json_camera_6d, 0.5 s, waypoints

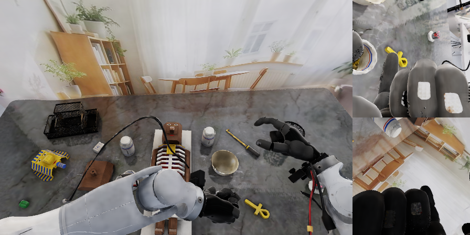R 241 56 608, -98 -10 18, -20 67 -72, 59, tips -35 -112 221, -17 -182 209, -6 -114 116, 1 -118 100, 4 -112 83. L 139 223 614, 19 -9 98, 91 38 -14, 38, tips -21 144 197, -11 184 190, -14 134 98, -5 130 90, 3 129 80. Camera 714, 0 -66 -75
{"right": {"position": [0.241, 0.056, 0.608], "rotation": [0.046, 0.738, 0.673, -0.202, 0.667, -0.718], "gripper": 0.059, "thumb": [-0.035, -0.112, 0.221], "index": [-0.017, -0.182, 0.209], "middle": [-0.006, -0.114, 0.116], "ring": [0.001, -0.118, 0.100], "little": [0.004, -0.112, 0.083]}, "left": {"position": [0.139, 0.223, 0.614], "rotation": [0.357, -0.921, -0.160, 0.914, 0.379, -0.144], "gripper": 0.038, "thumb": [-0.021, 0.144, 0.197], "index": [-0.011, 0.184, 0.190], "middle": [-0.014, 0.134, 0.098], "ring": [-0.005, 0.130, 0.090], "little": [0.003, 0.129, 0.080]}}

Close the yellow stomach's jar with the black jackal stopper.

{"right": {"position": [0.196, 0.044, 0.681], "rotation": [0.577, 0.598, 0.557, -0.120, 0.737, -0.666], "gripper": 0.060, "thumb": [-0.035, -0.112, 0.221], "index": [-0.017, -0.182, 0.209], "middle": [-0.006, -0.114, 0.116], "ring": [0.001, -0.118, 0.100], "little": [0.004, -0.112, 0.083]}, "left": {"position": [0.055, 0.120, 0.531], "rotation": [-0.042, -0.999, 0.015, 0.986, -0.043, -0.159], "gripper": 0.040, "thumb": [-0.021, 0.144, 0.197], "index": [-0.010, 0.184, 0.190], "middle": [-0.013, 0.134, 0.098], "ring": [-0.005, 0.130, 0.090], "little": [0.003, 0.129, 0.080]}}
